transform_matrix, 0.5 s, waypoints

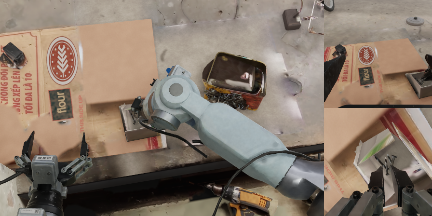R 511 59 47, 26 28 -93, -51 -77 -37, 12. L 418 223 263, 95 -13 -28, -15 -99 -4, 101. Camera 108 53 1078, 38 -5 -92, -14 -99 0
right matrix: 0.819 -0.512 0.259 0.511 -0.571 -0.773 0.277 0.059 0.058 -0.375 -0.925 0.047; gripper: 0.012
left matrix: 0.266 -0.148 0.952 0.418 -0.079 -0.988 -0.131 0.223 0.961 -0.041 -0.275 0.263; gripper: 0.101

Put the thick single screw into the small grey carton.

right matrix: 0.820 -0.510 0.262 0.510 -0.569 -0.775 0.274 0.057 0.063 -0.374 -0.925 0.075; gripper: 0.020
